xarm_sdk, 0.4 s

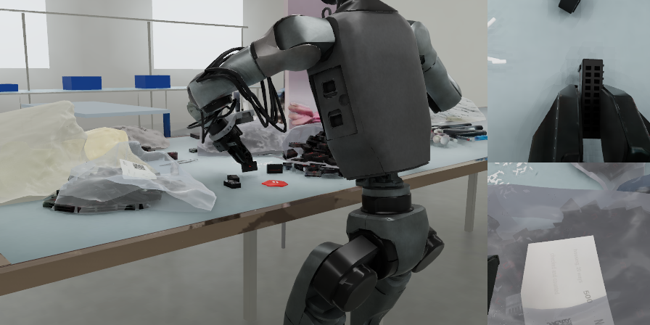R 243 -272 184, 73 33 -60, 40 -92 -2, 82. L 277 39 34, -23 -60 -77, -97 7 23, 10. Camera -640 752 242, 78 -60 -18, -61 -79 0
right.set_servo_cartesian([243.0, -271.9, 184.4, -177.7, -53.2, 21.7])
right.set_gripper_position(849)
left.set_servo_cartesian([277.0, 39.3, 33.6, 163.1, -36.3, -83.7])
left.set_gripper_position(99)

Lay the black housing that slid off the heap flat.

right.set_servo_cartesian([243.1, -271.8, 184.7, -177.8, -53.2, 21.8])
right.set_gripper_position(850)
left.set_servo_cartesian([263.4, 37.4, 36.4, 151.0, -34.6, -68.3])
left.set_gripper_position(53)
